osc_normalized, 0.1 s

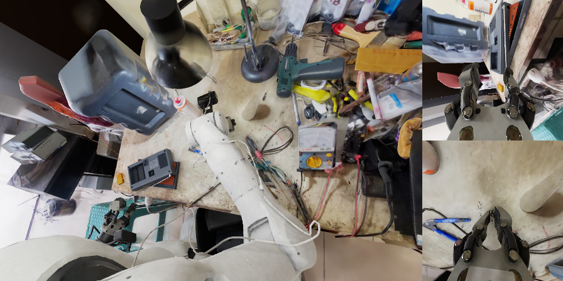R 394 -278 23, 37 -2 -93, -5 -100 0, 8. L 220 166 104, 78 -54 -30, -36 -1 -93, 49. Camera 92 -425 723, 34 29 -90, -26 -89 -38

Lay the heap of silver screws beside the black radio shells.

[0.003, -0.003, 0.006, 0.000, -0.003, 0.000, 1.00, 0.000, 0.000, 0.000, 0.000, 0.000, 0.000, 0.18]
